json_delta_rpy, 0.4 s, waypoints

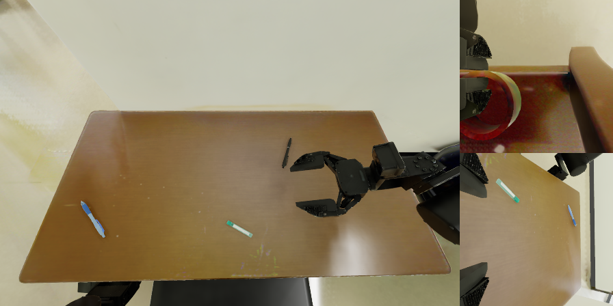R 331 -151 99, 1 89 -46, 100 -1 0, 82. L 161 327 -261, 36 -1 -93, 93 0 36, 10. Camera 209 12 544, 45 -1 -89, -1 -100 1

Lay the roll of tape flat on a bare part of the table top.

{"right": {"position": {"x": 0.0, "y": 0.1, "z": 0.0}}, "left": {"position": {"x": -112.4, "y": 11.0, "z": 112.5}, "rotation": {"roll": 1.0, "pitch": -5.1, "yaw": -1.5}, "grip": 0.00}}
